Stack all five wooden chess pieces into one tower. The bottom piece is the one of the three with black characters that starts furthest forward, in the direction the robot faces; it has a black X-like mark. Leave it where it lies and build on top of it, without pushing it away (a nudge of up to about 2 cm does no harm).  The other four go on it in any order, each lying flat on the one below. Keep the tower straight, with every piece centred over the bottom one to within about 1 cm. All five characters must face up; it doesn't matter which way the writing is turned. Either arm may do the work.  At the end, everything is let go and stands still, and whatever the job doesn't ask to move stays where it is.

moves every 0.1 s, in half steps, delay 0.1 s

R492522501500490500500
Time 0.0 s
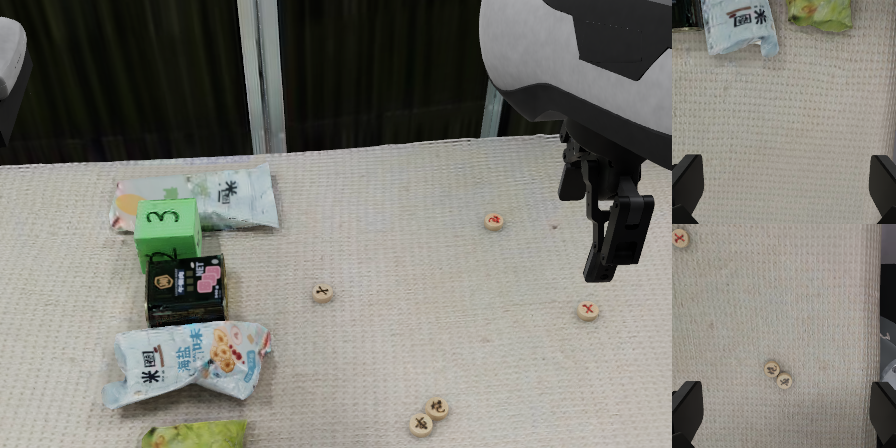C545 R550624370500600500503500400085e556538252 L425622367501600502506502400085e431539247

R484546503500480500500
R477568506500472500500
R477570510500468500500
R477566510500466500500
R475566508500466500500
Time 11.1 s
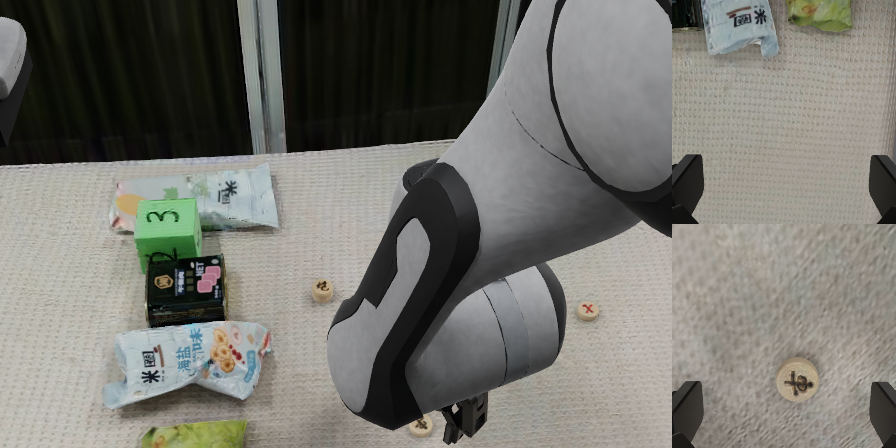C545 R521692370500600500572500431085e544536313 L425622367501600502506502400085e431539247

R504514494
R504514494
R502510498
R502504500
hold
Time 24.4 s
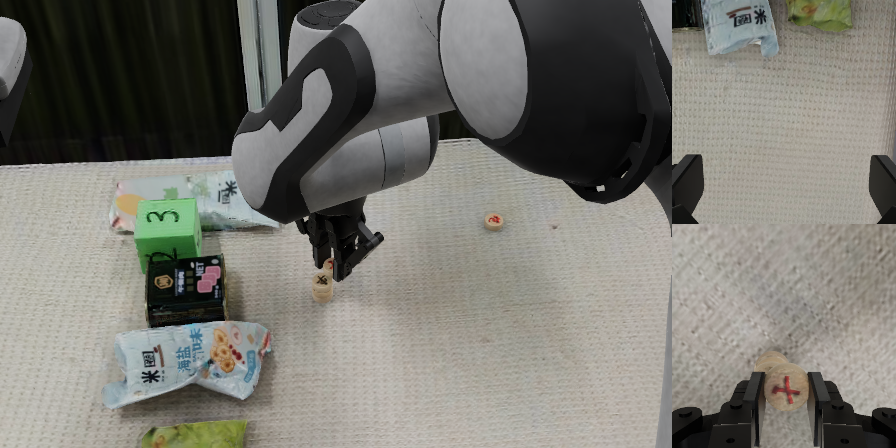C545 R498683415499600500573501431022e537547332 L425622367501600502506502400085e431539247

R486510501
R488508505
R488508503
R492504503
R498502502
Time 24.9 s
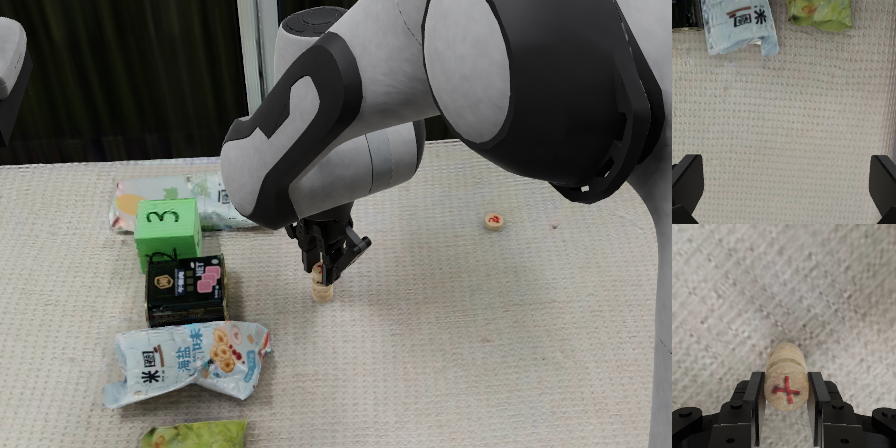C545 R495685415499600500573501431022e535549333 L425622367501600502506502400085e431539247

hold
hold
hold
hold
hold
hold
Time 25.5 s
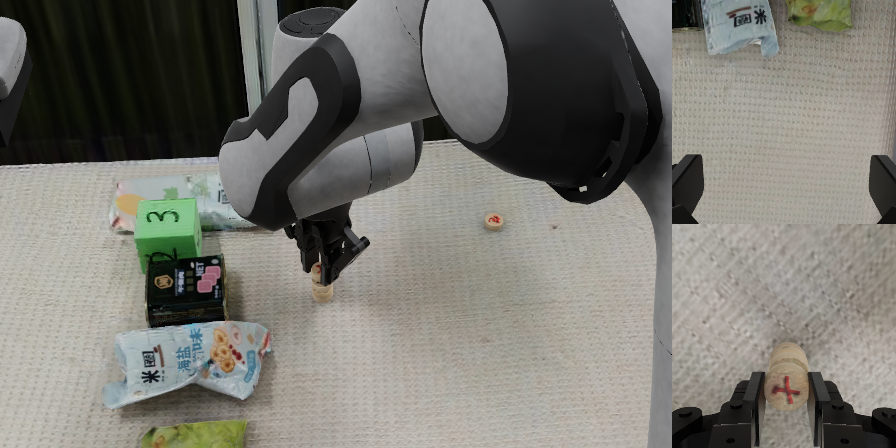C545 R495685415499600500573501431022e535549334 L425622367501600502506502400085e431539247

hold
hold
R500506500
R502512500
R502512500
R502506500
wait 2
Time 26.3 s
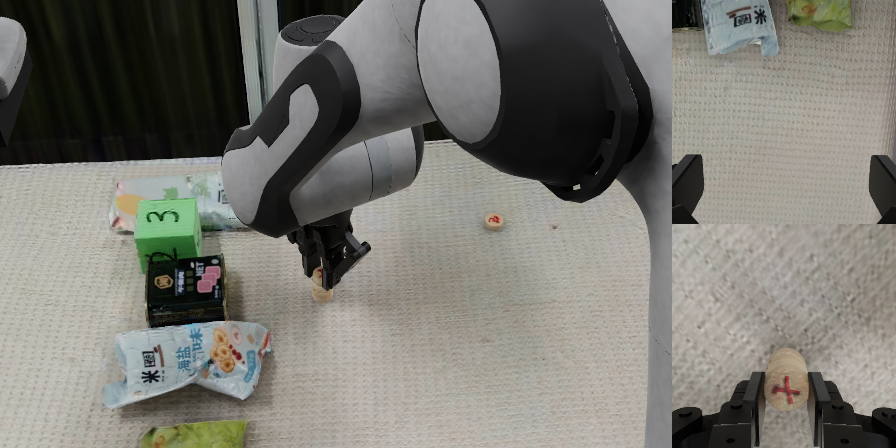C545 R495687415500600500573500431022e535550335 L425622367501600502506502400085e431539247

hold
R500498500500500500540
R500498500500500500540
R508486505500500500540
R517474509500500500540
R541470519498500500540
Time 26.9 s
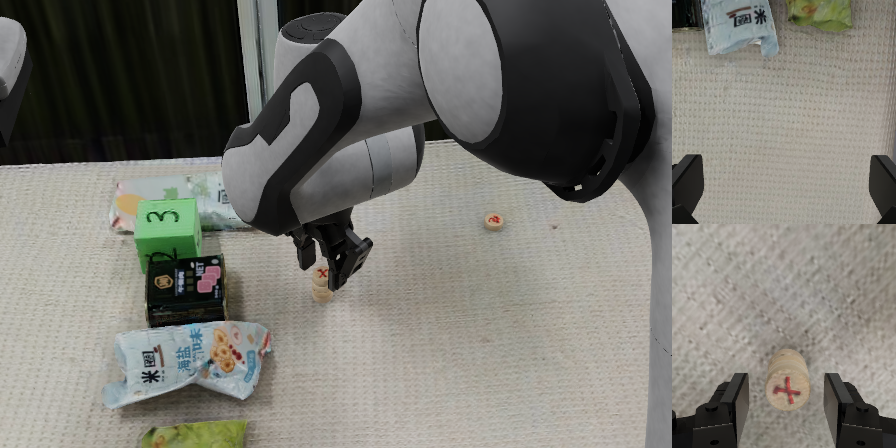C545 R496686416500600501572501431044e535549334 L425622367501600502506502400085e431539247

R554476527498500500537
R561490533498500500528
R558496531500498500520
R554500531500498502511
R555502533
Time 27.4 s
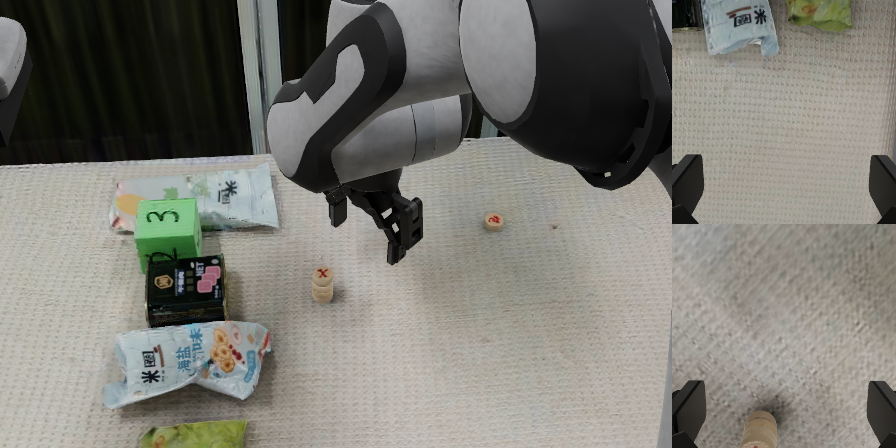C545 R510681423501600501573500431084e540548334 L425622367501600502506502400085e431539247

R557504535
R557506533
R555510533
R555510533
R557512535
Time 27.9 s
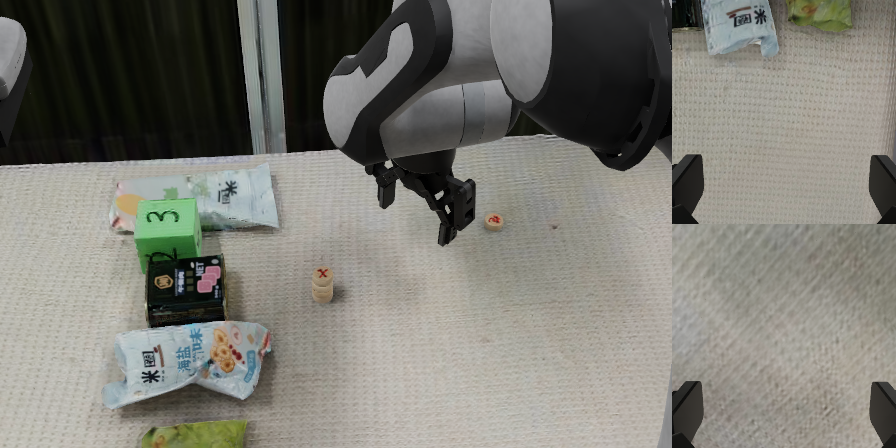C545 R526682431500600501573501431085e545550338 L425622367501600502506502400085e431539247

R555512533
R555516533
R553520533
R551522532
R546522528
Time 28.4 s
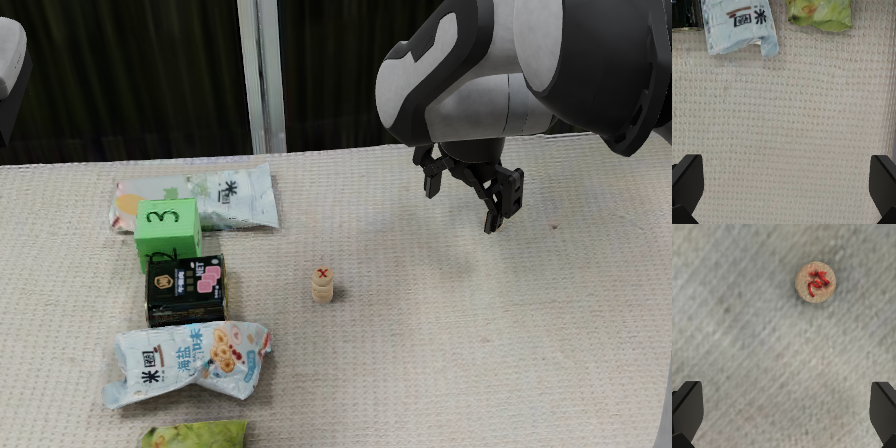C545 R541686440500600501573500431085e549555344 L425622367501600502506502400085e431539247

R531516519
R523516514
R517514513
R519516514
R513512509
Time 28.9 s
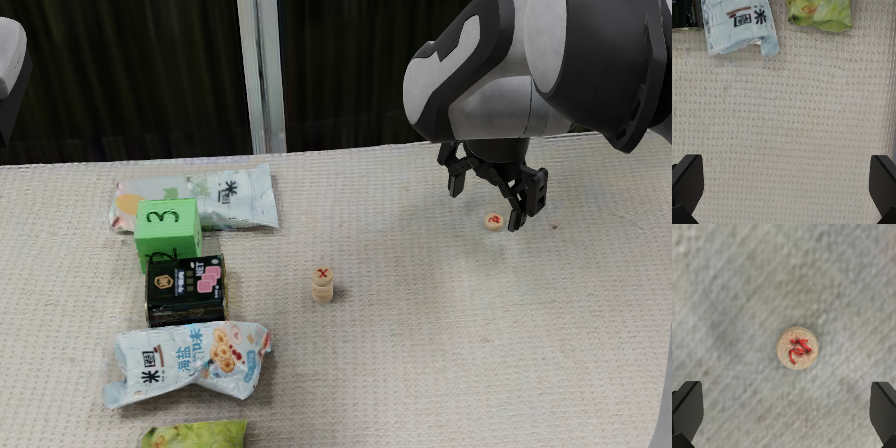C545 R549690444500600501573500432085e552559348 L425622367501600502506502400085e431539247

R505510506
R502512504
R504516504
R508516505
R507514507
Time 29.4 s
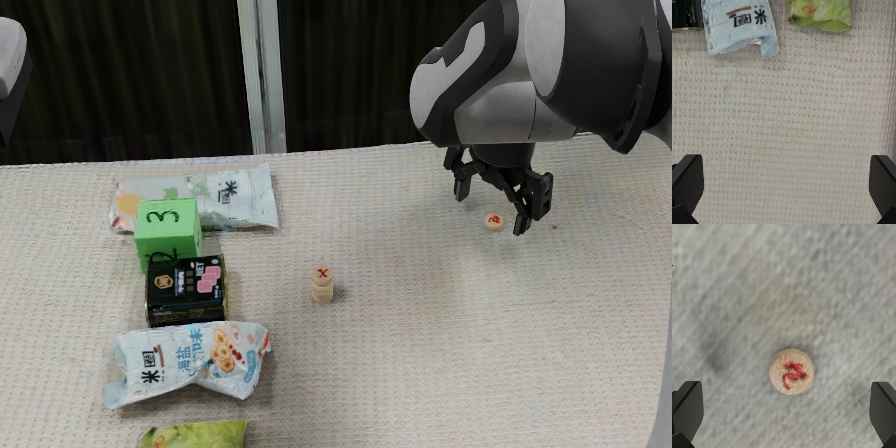C545 R551693445500600500573500432085e553561350 L425622367501600502506502400085e431539247

R505512506
R502510504
R500504502
hold
hold
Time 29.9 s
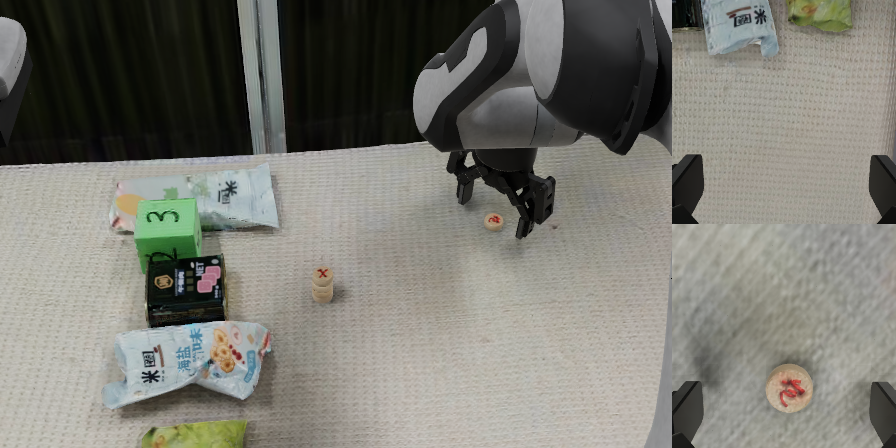C545 R552695446500600500573500432085e553563351 L425622367501600502506502400085e431539247

hold
hold
R502500498498500500460
R502500496498500500460
R500500498500500500460
R500500500500500500460
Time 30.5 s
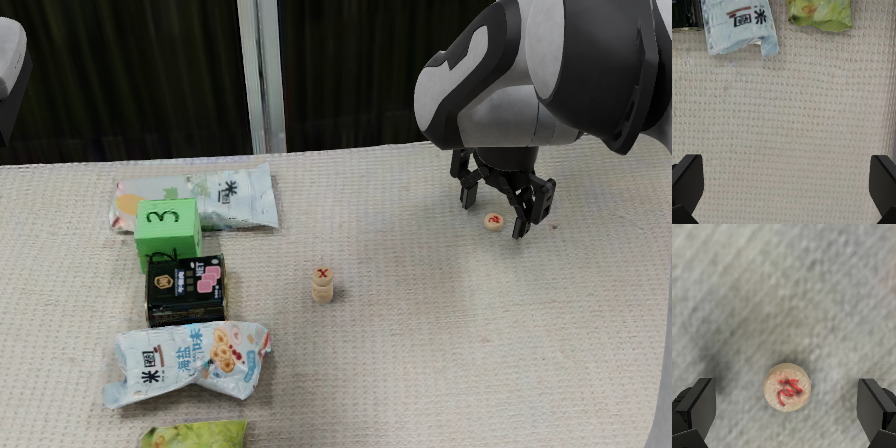C545 R552695446500600500573500432068e554563351 L425622367501600502506502400085e431539247

R500500500500500500460
R500500500500500500460
R500500500500500500460
R500500500500500500464
R496484498500500500473
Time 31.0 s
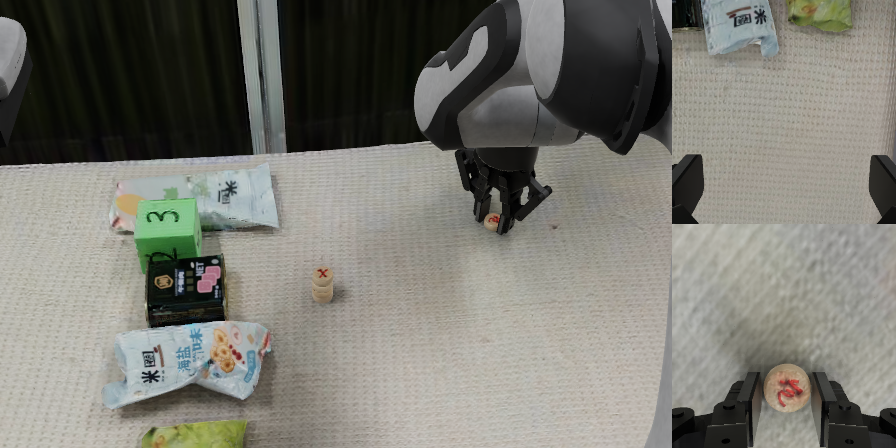C545 R552695446500600500573500432025e553562351 L425622367501600502506502400085e431539247

R492466495500500500478
R475450484500500500478
R460448477500502500478
R447462467
R445470467
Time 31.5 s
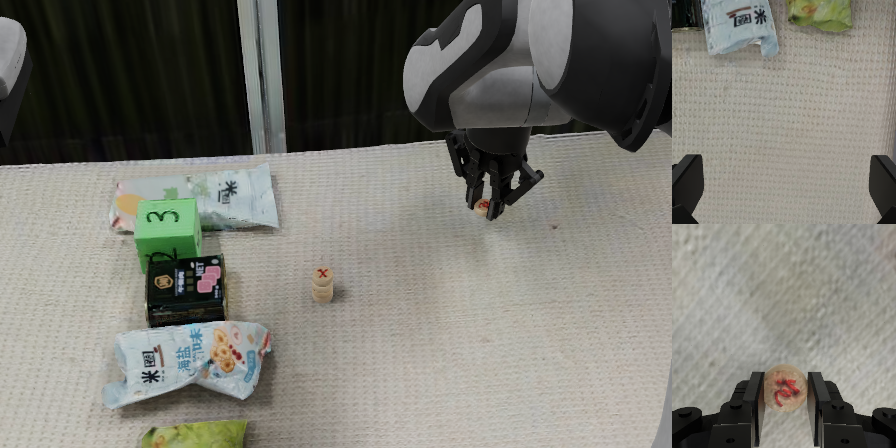C545 R546686443499600500573500431022e552557346 L425622367501600502506502400085e431539247

R447476465
R445478467
R443484467
R441488467
R441492467
